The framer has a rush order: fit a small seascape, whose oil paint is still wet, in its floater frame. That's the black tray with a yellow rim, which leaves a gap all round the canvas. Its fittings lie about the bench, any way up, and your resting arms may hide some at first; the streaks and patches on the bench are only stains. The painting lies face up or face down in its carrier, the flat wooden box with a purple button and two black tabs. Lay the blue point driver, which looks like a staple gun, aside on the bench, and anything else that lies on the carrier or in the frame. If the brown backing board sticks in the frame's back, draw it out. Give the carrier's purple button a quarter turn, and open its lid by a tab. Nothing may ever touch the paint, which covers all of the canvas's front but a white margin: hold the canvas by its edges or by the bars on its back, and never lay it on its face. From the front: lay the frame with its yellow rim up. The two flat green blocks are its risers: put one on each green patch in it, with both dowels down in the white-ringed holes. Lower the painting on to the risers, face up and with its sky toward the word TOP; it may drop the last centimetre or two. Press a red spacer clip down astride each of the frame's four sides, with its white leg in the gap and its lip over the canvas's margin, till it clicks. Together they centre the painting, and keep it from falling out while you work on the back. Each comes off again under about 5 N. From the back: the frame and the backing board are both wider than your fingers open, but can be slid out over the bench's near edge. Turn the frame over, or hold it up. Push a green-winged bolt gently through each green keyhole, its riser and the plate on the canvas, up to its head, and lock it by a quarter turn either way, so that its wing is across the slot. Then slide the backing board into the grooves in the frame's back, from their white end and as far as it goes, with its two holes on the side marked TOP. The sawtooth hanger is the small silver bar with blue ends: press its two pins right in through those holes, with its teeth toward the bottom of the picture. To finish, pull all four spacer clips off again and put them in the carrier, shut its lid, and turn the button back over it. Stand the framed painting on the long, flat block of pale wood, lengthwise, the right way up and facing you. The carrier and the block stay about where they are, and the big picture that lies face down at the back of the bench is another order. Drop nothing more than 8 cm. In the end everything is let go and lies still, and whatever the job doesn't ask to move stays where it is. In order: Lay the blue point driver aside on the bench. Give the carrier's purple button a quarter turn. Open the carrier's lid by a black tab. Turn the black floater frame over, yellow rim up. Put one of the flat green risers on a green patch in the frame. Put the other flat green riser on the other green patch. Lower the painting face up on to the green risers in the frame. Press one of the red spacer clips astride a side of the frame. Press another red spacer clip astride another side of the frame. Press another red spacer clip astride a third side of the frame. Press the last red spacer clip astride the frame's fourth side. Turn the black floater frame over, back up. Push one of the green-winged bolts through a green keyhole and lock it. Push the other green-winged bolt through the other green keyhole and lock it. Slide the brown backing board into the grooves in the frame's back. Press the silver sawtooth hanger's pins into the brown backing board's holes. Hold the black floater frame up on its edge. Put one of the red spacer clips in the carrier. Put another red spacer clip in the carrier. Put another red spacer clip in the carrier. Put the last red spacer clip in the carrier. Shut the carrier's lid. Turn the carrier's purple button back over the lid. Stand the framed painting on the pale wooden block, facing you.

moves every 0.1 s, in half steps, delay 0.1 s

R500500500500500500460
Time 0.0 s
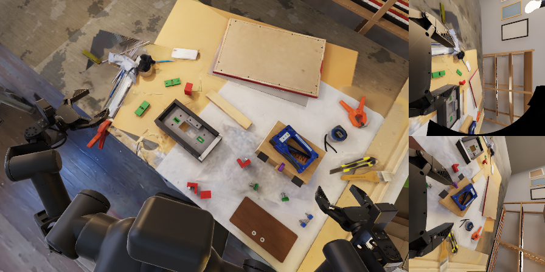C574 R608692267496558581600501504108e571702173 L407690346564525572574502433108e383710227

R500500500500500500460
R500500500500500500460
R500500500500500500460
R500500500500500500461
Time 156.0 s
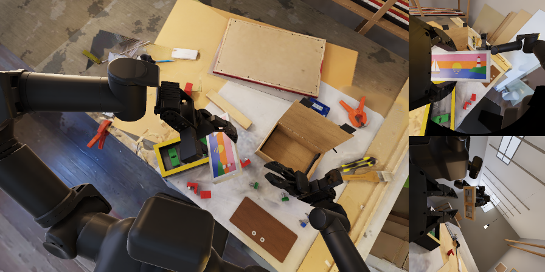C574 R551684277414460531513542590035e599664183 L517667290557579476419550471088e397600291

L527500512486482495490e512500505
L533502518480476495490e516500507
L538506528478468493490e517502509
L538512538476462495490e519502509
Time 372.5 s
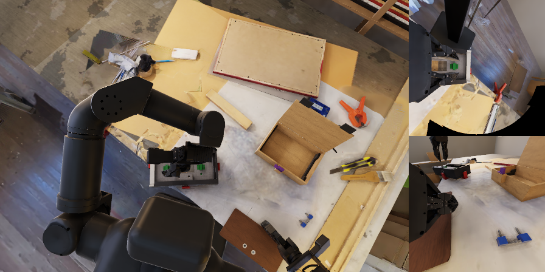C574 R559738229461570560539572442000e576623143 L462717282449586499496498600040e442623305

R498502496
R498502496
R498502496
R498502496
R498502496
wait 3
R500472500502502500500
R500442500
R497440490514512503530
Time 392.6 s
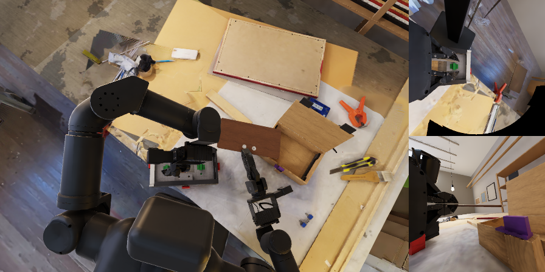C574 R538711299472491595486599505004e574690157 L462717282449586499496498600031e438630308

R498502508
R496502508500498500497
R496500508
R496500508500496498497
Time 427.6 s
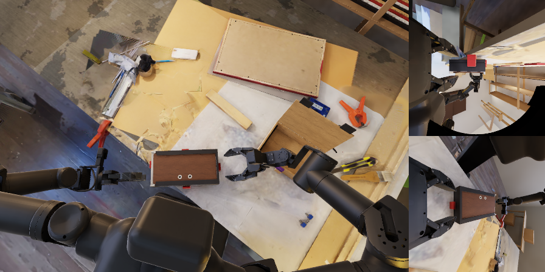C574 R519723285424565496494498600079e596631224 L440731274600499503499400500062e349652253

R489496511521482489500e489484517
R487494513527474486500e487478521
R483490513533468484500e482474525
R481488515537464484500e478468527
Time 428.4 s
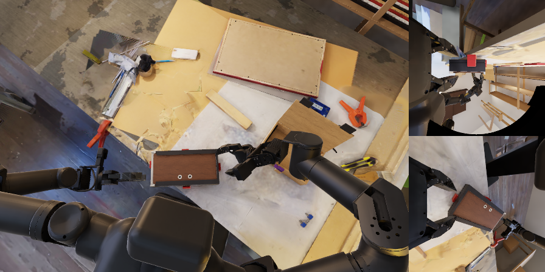C574 R514722288443582498443462573079e588620233 L440731274600499503499400500062e349652253

R487490489535442480500e460456528
R493492482531438480500e456456527
R501496480527438480500e454456525
R513500479521440479500e455458521
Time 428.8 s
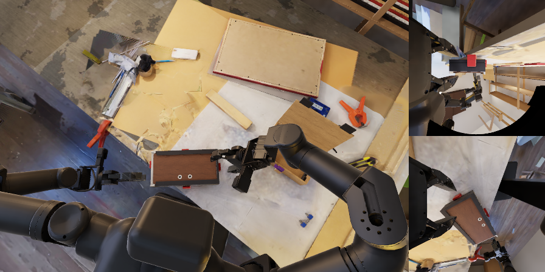C574 R513721285456590497416460537079e581612237 L440731274600499503499400500062e349652253

R523500477517442477500e455458517
R533500480515444477500e455460513
R539498480511446477500e455462511
R547496485507452476500e455466509
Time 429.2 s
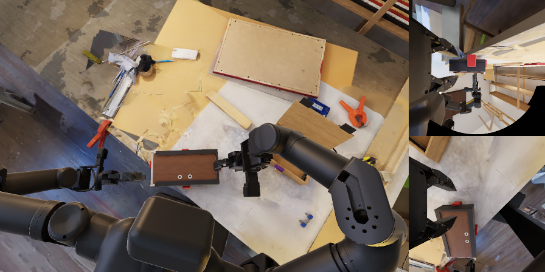C574 R520722281473596493404473493079e572604241 L440731274600499503499400500062e349652253

R549494491505456476500e459470508
R548492495503462476500e464474506
R542490497501470480500e468478504
R536490500501476484500e474482502
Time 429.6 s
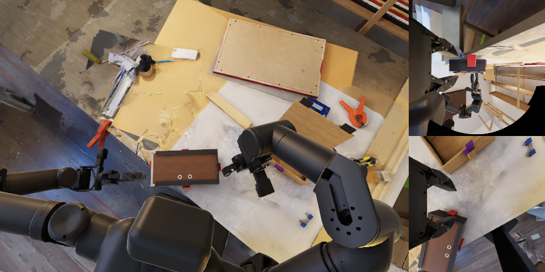C574 R530721279492599491407490464079e565598242 L440731274600499503499400500062e349652253

R528492502501482488500e480486501
R516494501500490492500e488492499
R506498498e496496500
hold
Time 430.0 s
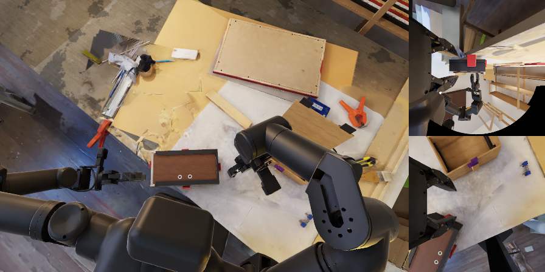C574 R536720279501600492411497455079e561596243 L440731274600499503499400500062e349652253

hold
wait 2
R510504493498498498500e502504502
R542520474490494493500e508512504
R583538447481492487500e515524511
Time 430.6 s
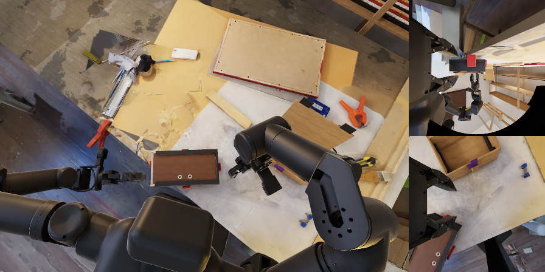C574 R538720278503600490412498453079e561597243 L440731274600499503499400500062e349652253

R619552421473490478500e523534515
R642554400469488474500e527540516
R653548383464486474500e529544516
R660536375460486474500e531548516
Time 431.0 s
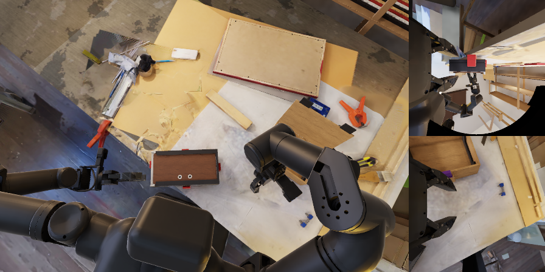C574 R568731259524593471418503443079e566604246 L440731274600499503499400500062e349652253

R654522377460486474500e529550514
R639510386462486474500e527548512
R614500403467488478500e521542509
R583496425473492484500e518532505
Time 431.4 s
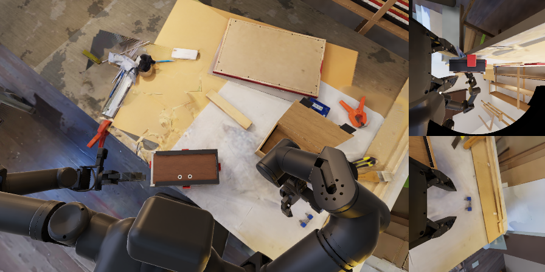C574 R598733238545576453426502433079e571612248 L440731274600499503499400500062e349652253

R549496453483496491500e510520503
R517500479494498498500e504508500
R504500492
hold
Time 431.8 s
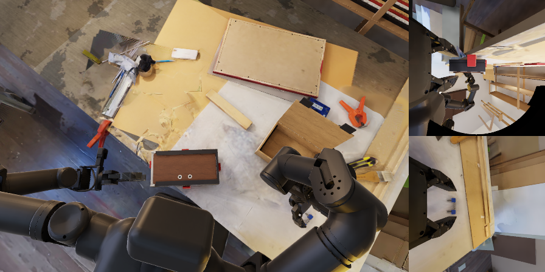C574 R604732232549571449428500431079e573616249 L440731274600499503499400500062e349652253

hold
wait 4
R502506498
R502512496
R502516494
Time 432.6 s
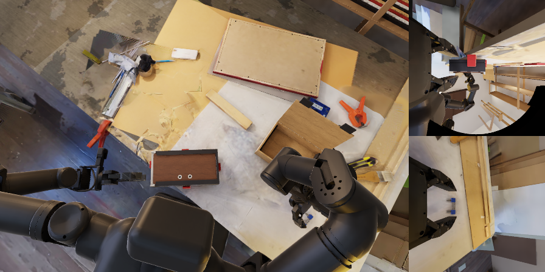C574 R605733232549571449428500431079e573616249 L440731274600499503499400500062e349652253

R500514494
R500512494
R500512494
R500510494
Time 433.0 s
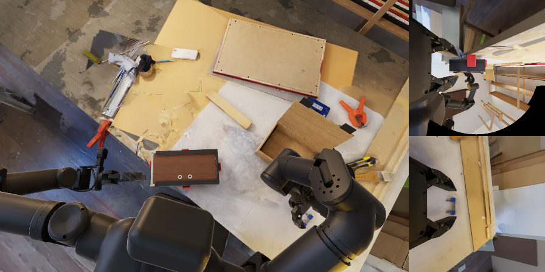C574 R605735231549571449428500430079e574618249 L440731274600499503499400500062e349652253

R500508494
R500508496
R500508496
R500508496
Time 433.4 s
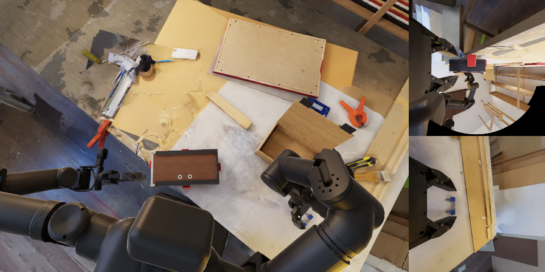C574 R605737231549571449428500430079e574619250 L440731274600499503499400500062e349652253

R500508496
R500508496
R500508496
R500508494
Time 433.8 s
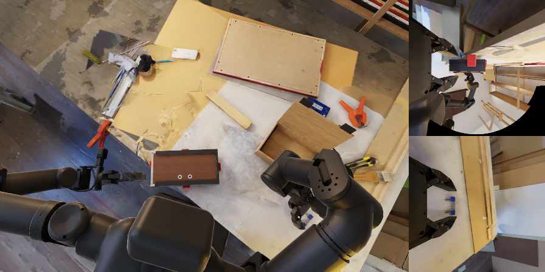C574 R606738230549571449428500431079e574620250 L440731274600499503499400500062e349652253

R500508494
R500508496
R500508496
R500504496
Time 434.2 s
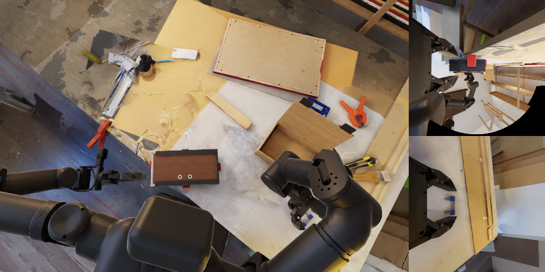C574 R606740230549571449428500431079e575621250 L440731274600499503499400500062e349652253

R500502498498502500460
R498502500498502500460
R500500500500500500460
R500500500500500500460
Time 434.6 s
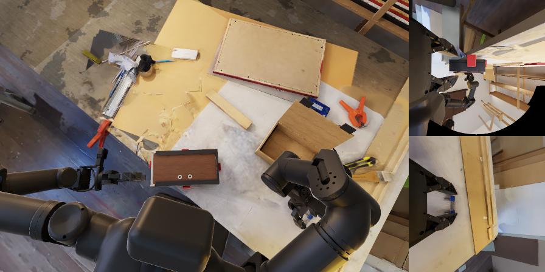C574 R606740229549571449428500431060e575622250 L440731274600499503499400500062e349652253

R498500500500500500460
R500500500500500500460
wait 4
R498476500
R498454500
